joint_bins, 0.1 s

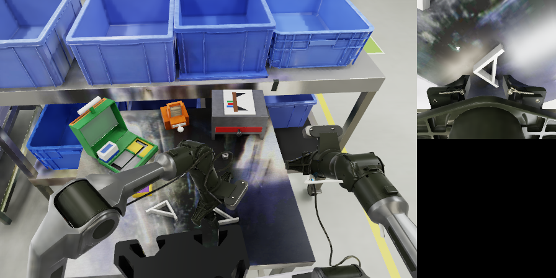R joints -3 56 -40 -2 39 2, 267 -323 163, 64 -6 -76, 9 100 0, 20. L joints -51 121 -94 -22 64 90, 217 -89 42, -22 -27 -94, 74 -67 2, 56. Camera -116 -6 739, 65 -9 -76, -14 -99 0

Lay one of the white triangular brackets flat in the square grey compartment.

128 128 128 128 128 128 60 128 128 128 128 128 128 171
